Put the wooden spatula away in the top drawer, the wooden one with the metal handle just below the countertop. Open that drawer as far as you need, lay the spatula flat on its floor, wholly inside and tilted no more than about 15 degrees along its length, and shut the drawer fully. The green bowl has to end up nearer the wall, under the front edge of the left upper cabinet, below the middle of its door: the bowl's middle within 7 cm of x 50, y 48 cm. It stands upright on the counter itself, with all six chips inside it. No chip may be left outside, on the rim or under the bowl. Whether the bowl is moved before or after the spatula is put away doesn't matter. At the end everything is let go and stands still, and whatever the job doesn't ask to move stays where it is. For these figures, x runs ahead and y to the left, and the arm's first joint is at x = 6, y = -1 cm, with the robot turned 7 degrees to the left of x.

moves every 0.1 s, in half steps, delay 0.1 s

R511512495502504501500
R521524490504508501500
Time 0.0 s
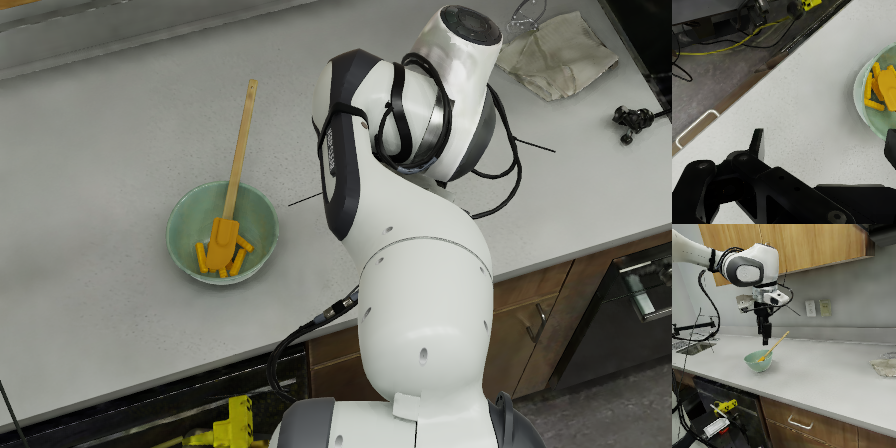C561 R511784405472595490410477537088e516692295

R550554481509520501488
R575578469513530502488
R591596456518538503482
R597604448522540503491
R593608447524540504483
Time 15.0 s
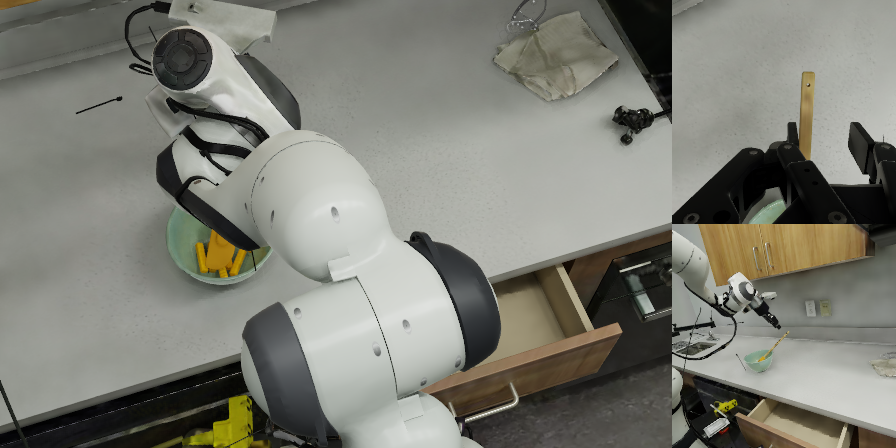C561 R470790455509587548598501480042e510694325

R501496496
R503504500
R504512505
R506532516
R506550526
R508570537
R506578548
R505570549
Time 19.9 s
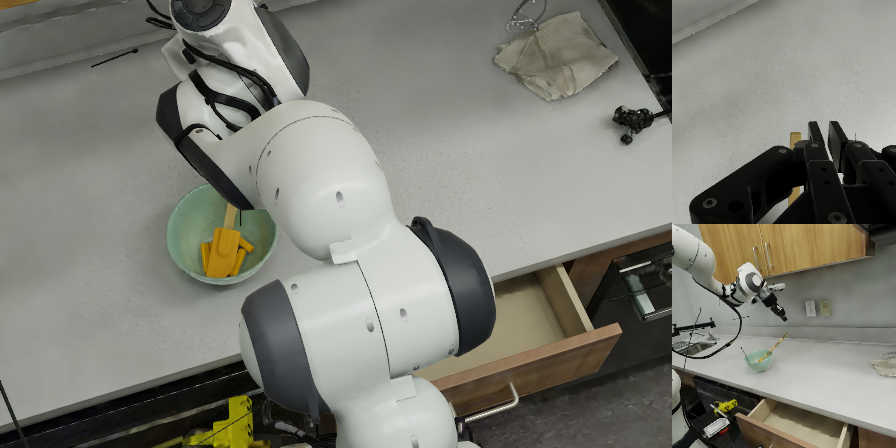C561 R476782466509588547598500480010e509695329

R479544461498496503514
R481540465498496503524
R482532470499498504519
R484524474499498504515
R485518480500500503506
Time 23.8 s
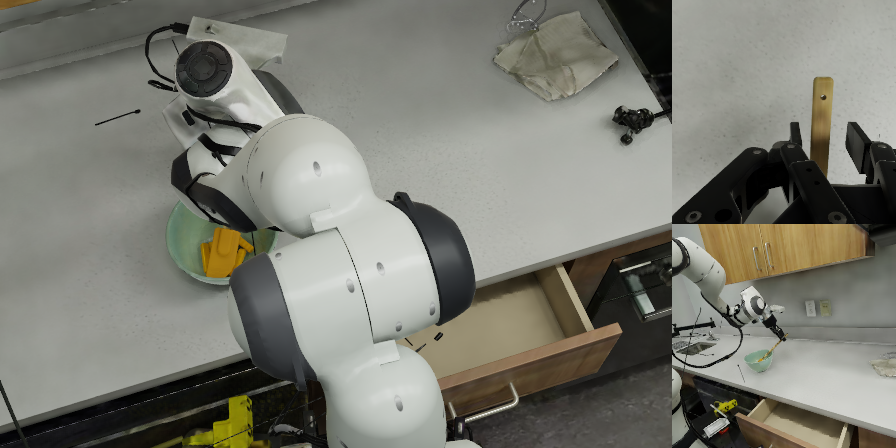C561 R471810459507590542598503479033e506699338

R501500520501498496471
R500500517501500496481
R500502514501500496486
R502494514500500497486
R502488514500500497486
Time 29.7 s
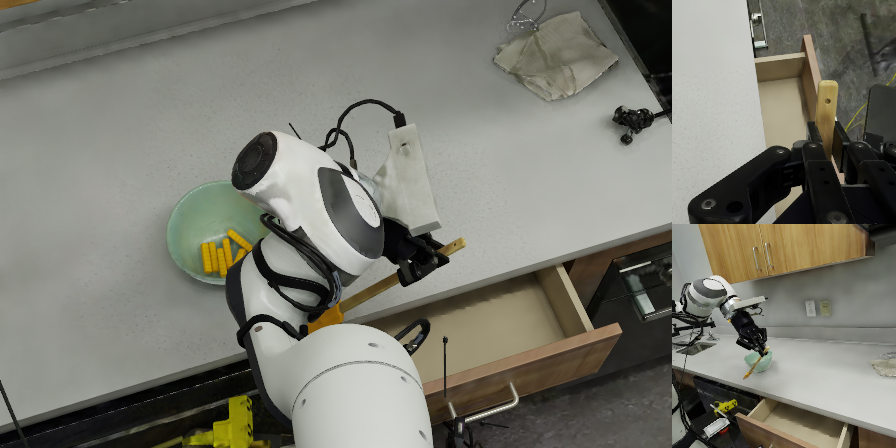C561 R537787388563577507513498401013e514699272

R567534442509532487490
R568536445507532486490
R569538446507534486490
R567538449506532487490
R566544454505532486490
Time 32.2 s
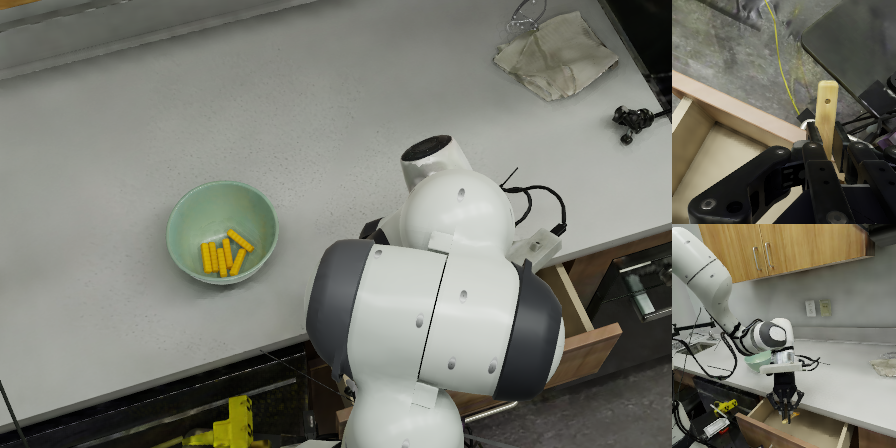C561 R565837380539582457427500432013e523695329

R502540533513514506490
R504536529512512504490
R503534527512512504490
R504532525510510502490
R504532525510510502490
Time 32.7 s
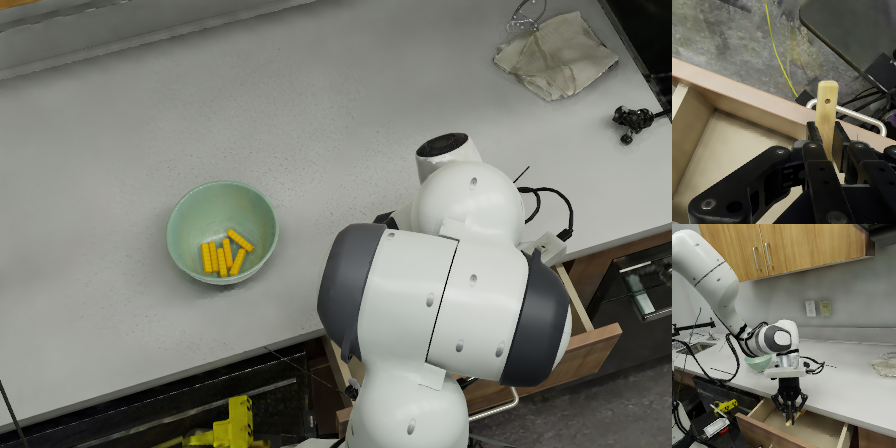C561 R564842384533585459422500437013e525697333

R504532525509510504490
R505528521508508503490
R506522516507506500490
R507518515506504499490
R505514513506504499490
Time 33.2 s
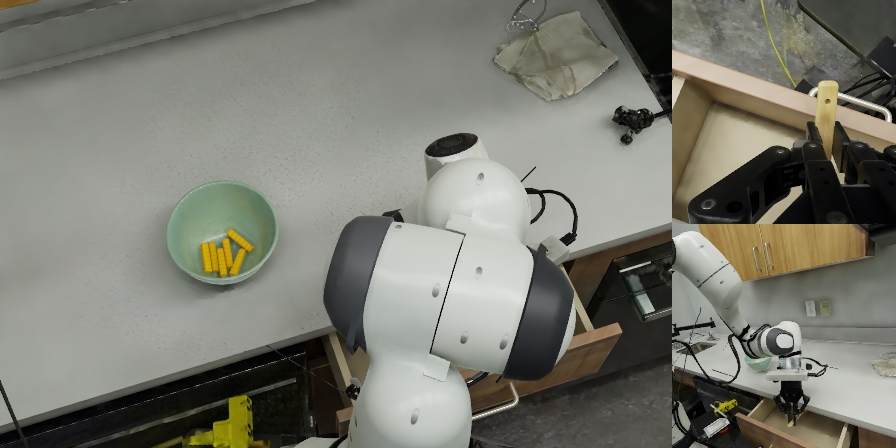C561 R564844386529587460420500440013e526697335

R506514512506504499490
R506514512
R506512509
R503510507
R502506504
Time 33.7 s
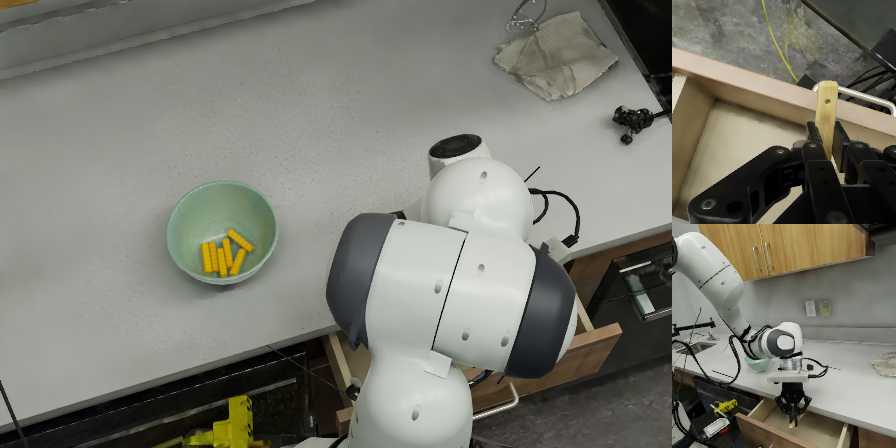C561 R564846387528588462419501442013e527698336

hold
hold
R502496501
R502496501
hold
hold
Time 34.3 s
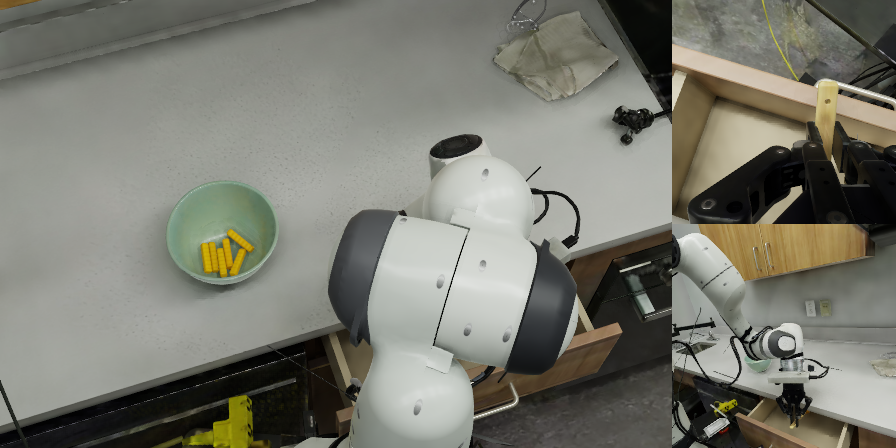C561 R564846387528588462419501442013e527698337

hold
hold
hold
hold
R498506503502504501490
R498512510505508503490
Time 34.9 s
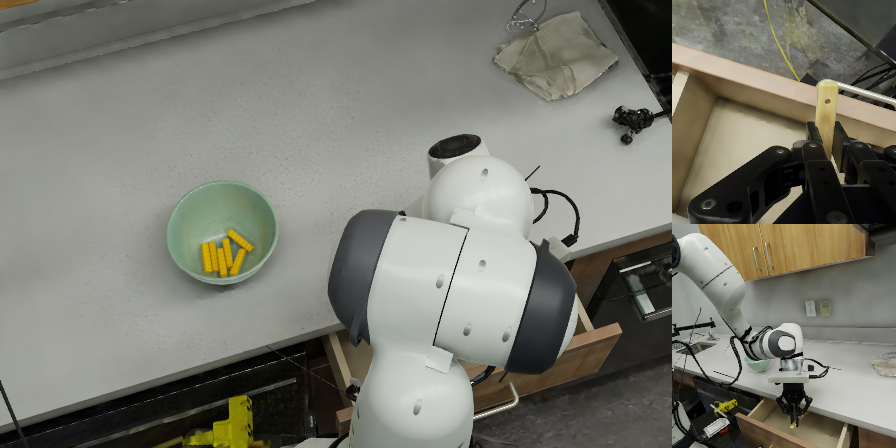C561 R565846388529588462419501442013e527698337

R495532525515516510490
R491550538520524516490
R488566545527532521490
R490574549531534522490
R494578547536534522490
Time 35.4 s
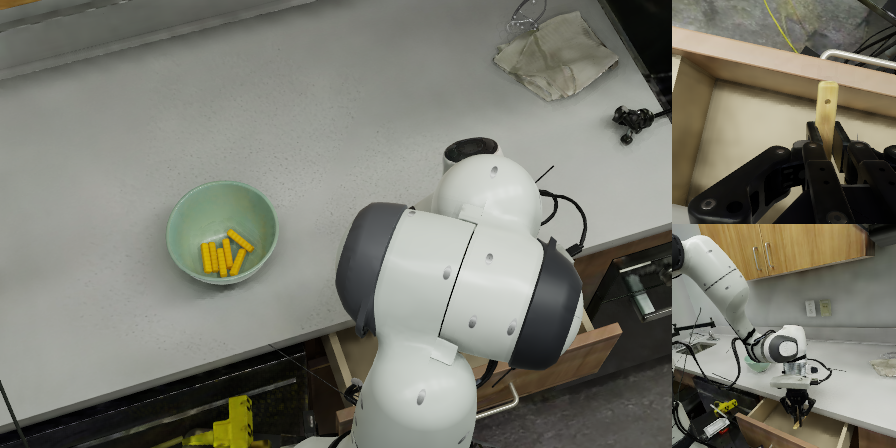C561 R564852393520593470413503451013e530700340

R495578543537532521490
R496582524538526522490
R495586507540520520490
R496584492536512518490
R497582483530506516490
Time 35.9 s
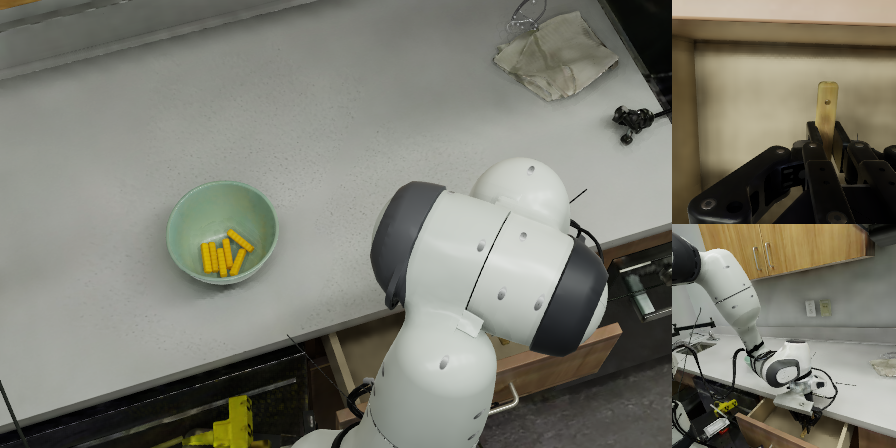C561 R564865400506600492406503467013e538705347

R496572485521502512490
R495566489511500508490
R494558498507500505490
R495552504
R500538507
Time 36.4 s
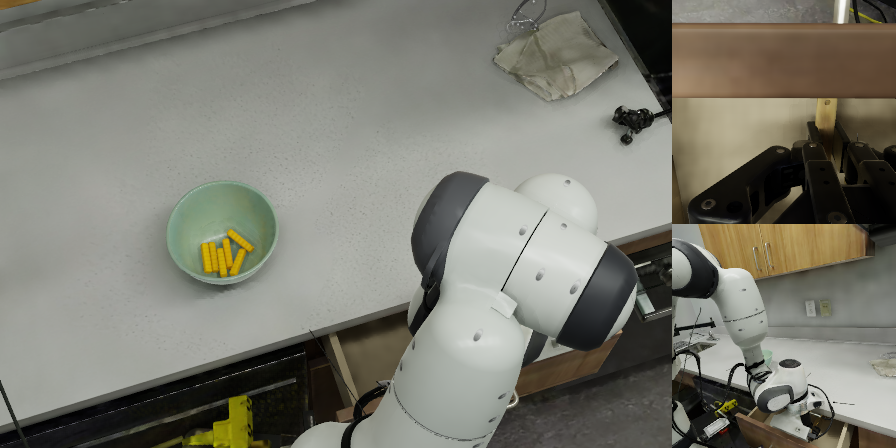C561 R563877397501600502405501469013e547713352

R504528508
R506518509
R505510506
R505506503502500501517
R503504502502500501517
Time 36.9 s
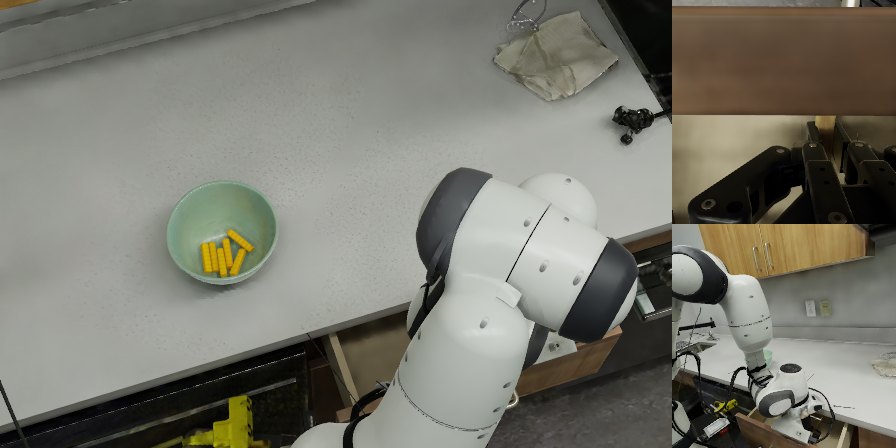C561 R563881398500600503405501469013e548716355

R504488501502500501517
R506472499502500501508
R506428495
R507388490
R506352480
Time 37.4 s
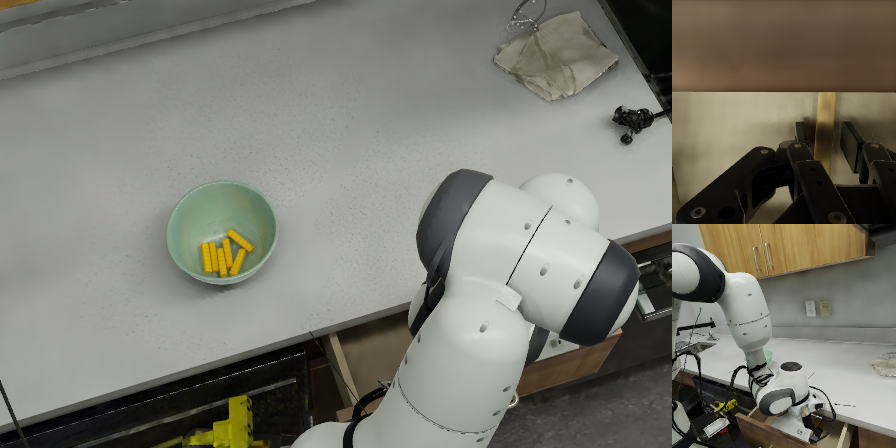C561 R564878399500600504405502469030e547713352

R508330471502498501500
R506322463
R504322456
R499374456
R494424459
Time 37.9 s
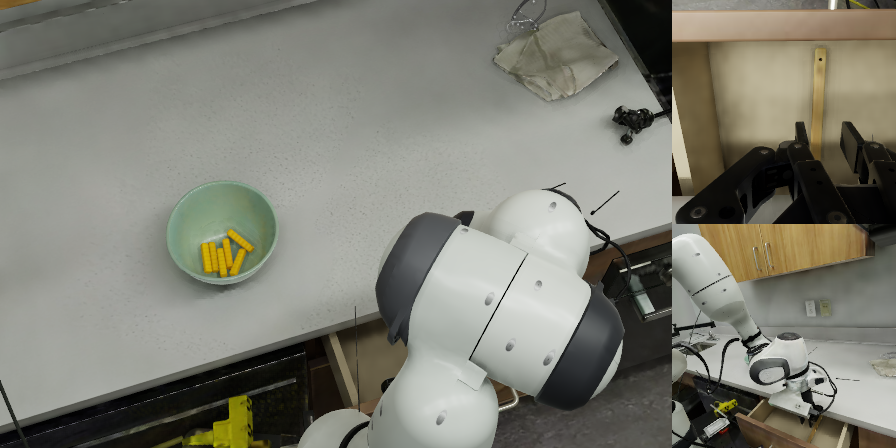C561 R567850400499600506405501470030e536698332

R491468464
R492494470
R494502477
R495502482
R496500488
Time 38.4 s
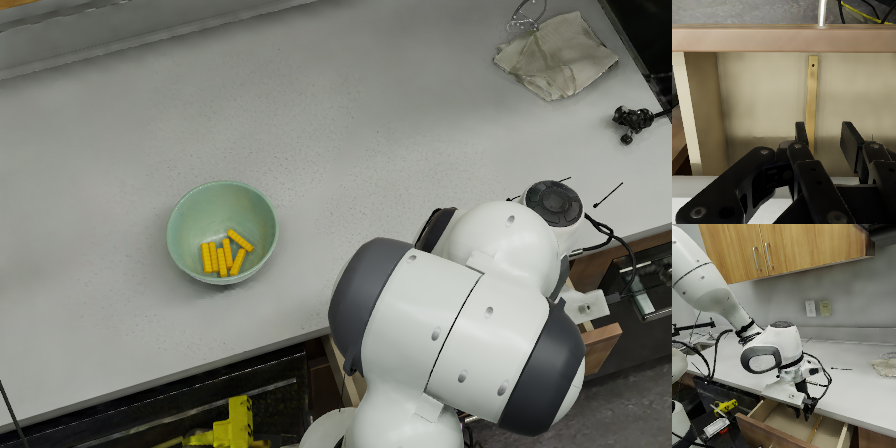C561 R566843397500600505405502469030e527694325

R497496493
R498494496
R498494499
hold
hold
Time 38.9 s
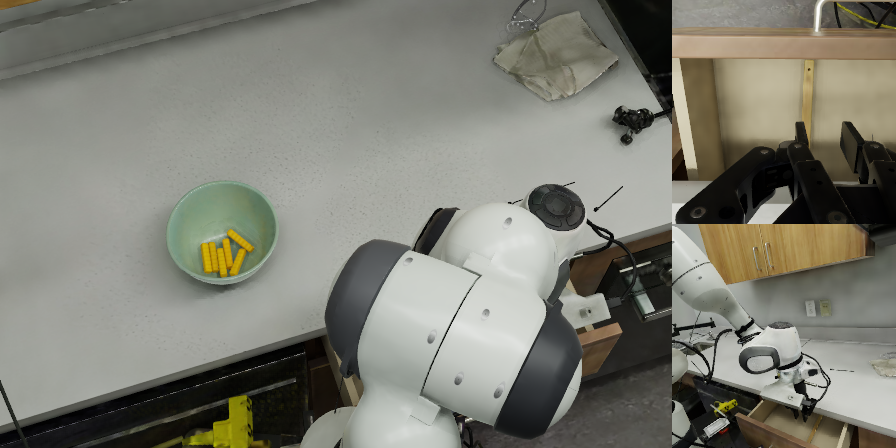C561 R566843395500600505405501469030e526694325

hold
hold
hold
R506502485
R510502468500502503500
R518500442
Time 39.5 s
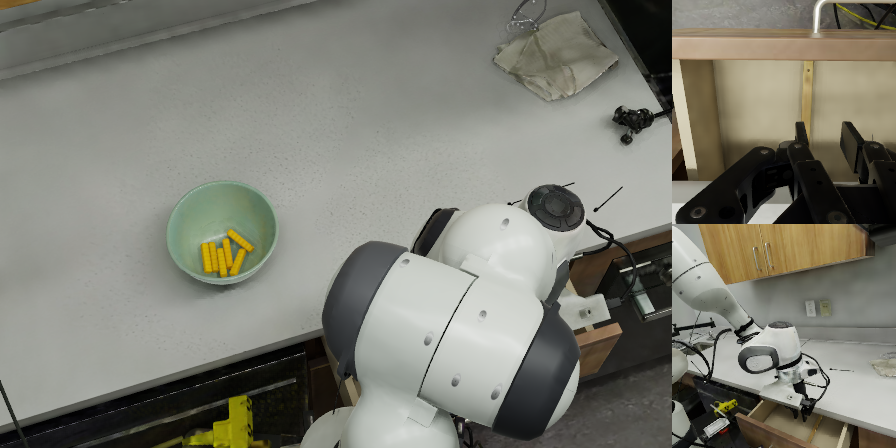C561 R565843395499600505405501469030e526694324

R526498421502500504500
R531496407
R523494428
R521498427502498501500
R520502426
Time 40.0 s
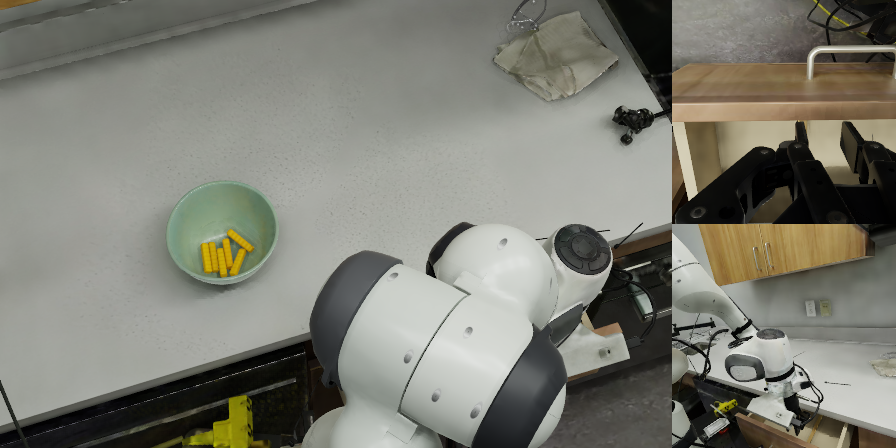C561 R569844381496600506405498470030e523693320

R523508414502498504500
R520508429
R518530439
R514550449503500502500
R513572450
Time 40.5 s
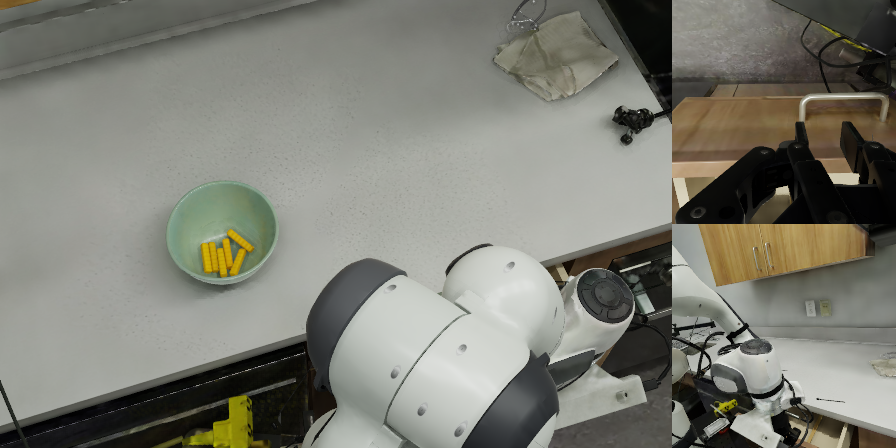C561 R572846368494600507405496469030e522692317

R513566463
R509580477502498501500
R507592490
R505606496
R508592503
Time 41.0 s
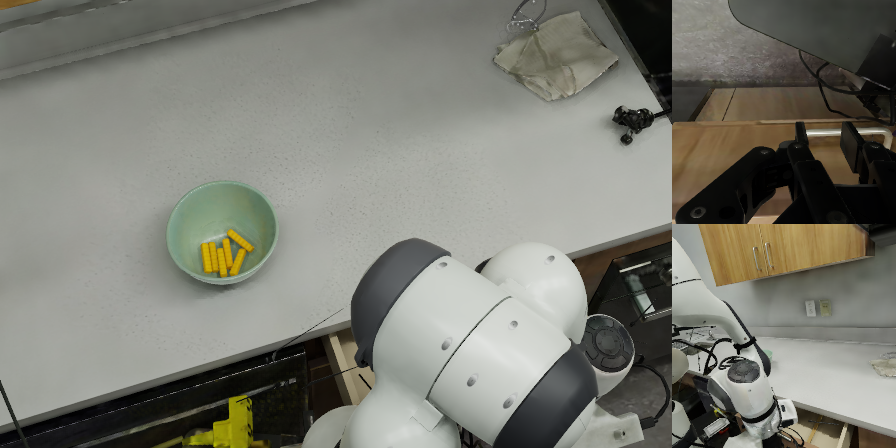C561 R572856361493599510405496469030e532695323

R507598507499498502500
R511604508500500503500
R511614508
R511594508
R505570521502502504500
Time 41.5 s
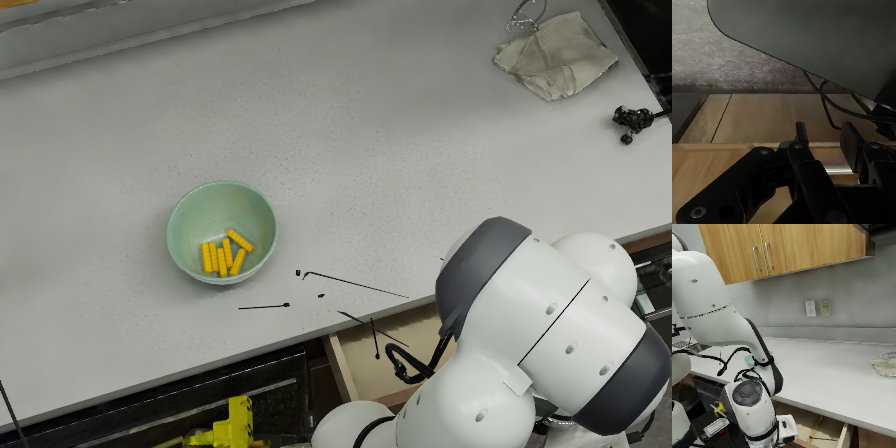C561 R571870360493599509405496468030e551703331

R502544533502502504500
R500522542503500502500
R501508544
R496504544
R492502543502502501500
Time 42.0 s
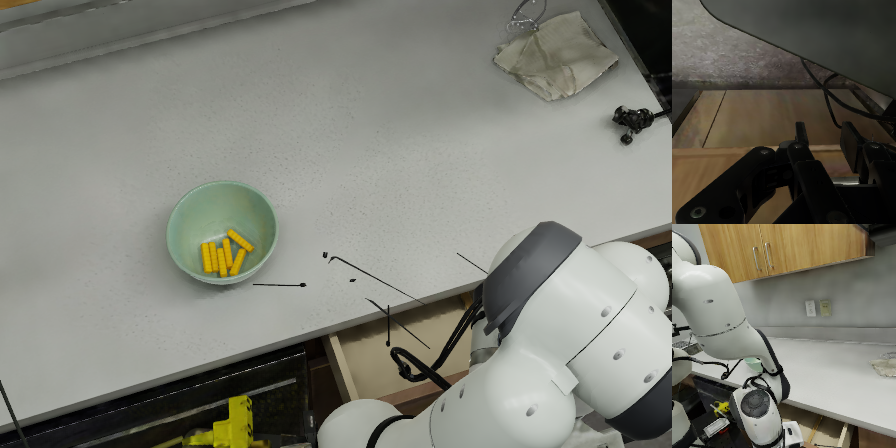C561 R571876364490599510406494467030e560709333

R493500541
R494498540503504502500
R488498555504504505500
R482498575507504507500e484504530
R475498599509502508500
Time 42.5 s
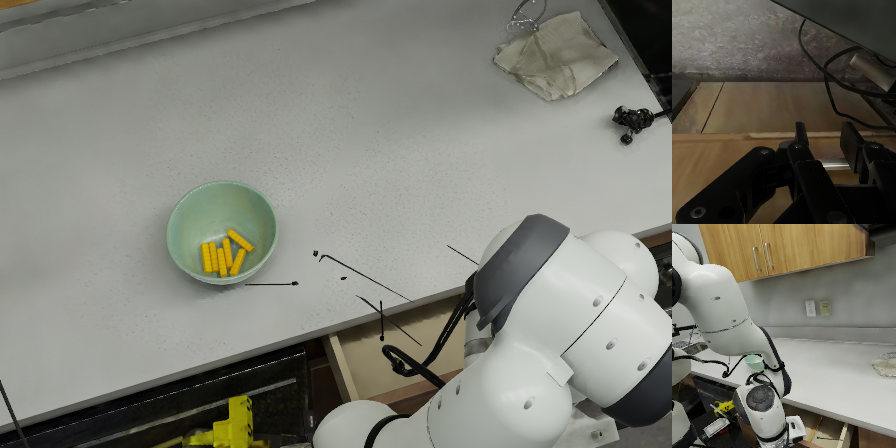C561 R569875369489599511406494467030e559710336

R468498616510500510500
R471498612510500507500
R473502613509502508500
R473504608507504507500
R476508601507504507500
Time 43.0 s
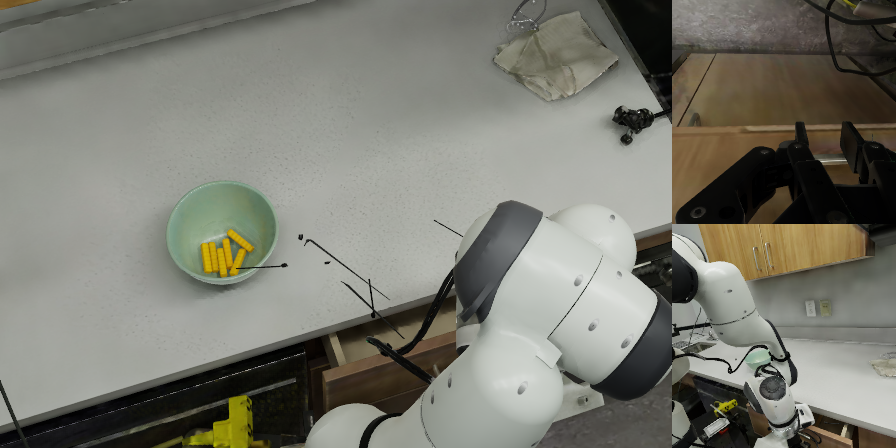C561 R563874384485598516407491466030e555710340

R479512593505504506500
R483514581505504506500
R485514570504504505500
R489514561501504506500
R494514547
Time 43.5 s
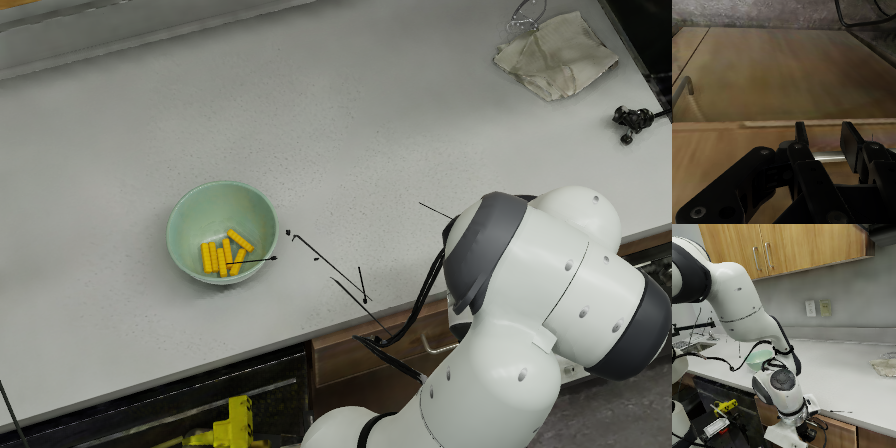C561 R559873396482596519407490465030e553711344

R495514543e508520523
R497514539e511520520
R497514539
R497514539502502501500
R495514543
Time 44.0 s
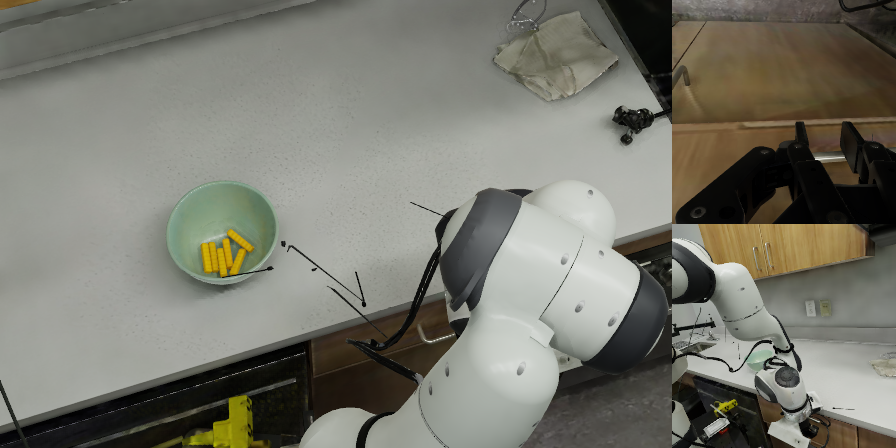C561 R558873400481596519407489466030e553712346

R495514543
R497514539
R499514533
R499514529
R502514526
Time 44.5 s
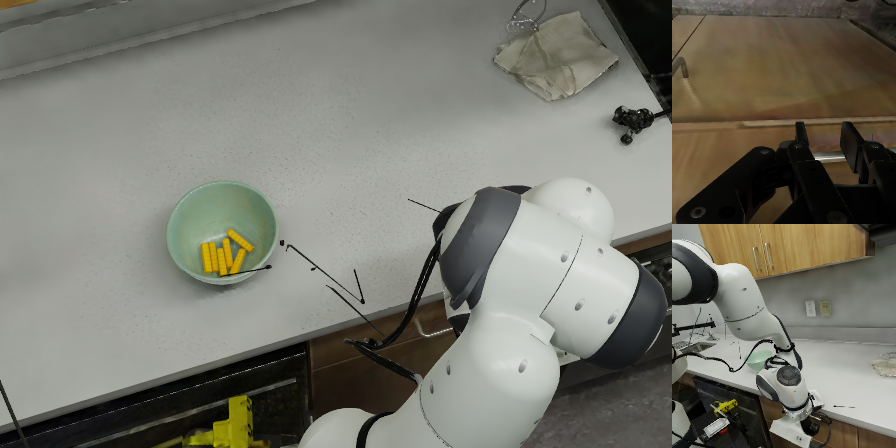C561 R557873402481596520407489465030e553712347

R502514526
R502514526
R501514523
R503512517
R504508512
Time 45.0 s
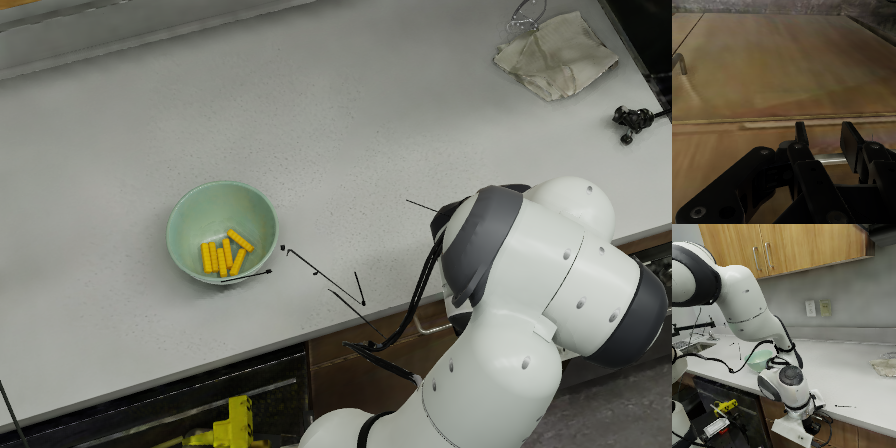C561 R557874404481596520407488466030e554713348

R503504509
R503500509
R501498508
R501496508
R501496508
